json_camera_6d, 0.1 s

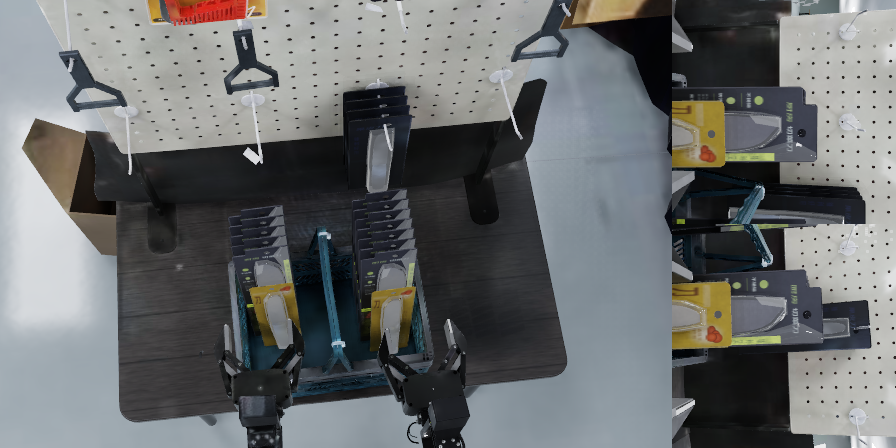R 117 149 1213, -16 -90 40, 99 -14 9, 84. L -112 145 1209, -9 -91 39, 100 -9 1, 85. Camera 1412, 0 -35 -94
{"right": {"position": [0.117, 0.149, 1.213], "rotation": [0.023, -0.410, -0.912, 0.986, -0.139, 0.088], "gripper": 0.084}, "left": {"position": [-0.112, 0.145, 1.209], "rotation": [-0.024, -0.394, -0.919, 0.995, -0.094, 0.015], "gripper": 0.085}}

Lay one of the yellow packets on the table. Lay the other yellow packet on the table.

{"right": {"position": [0.106, 0.150, 1.214], "rotation": [0.011, -0.409, -0.912, 0.989, -0.133, 0.071], "gripper": 0.084}, "left": {"position": [-0.100, 0.145, 1.214], "rotation": [-0.016, -0.396, -0.918, 0.994, -0.102, 0.026], "gripper": 0.084}}
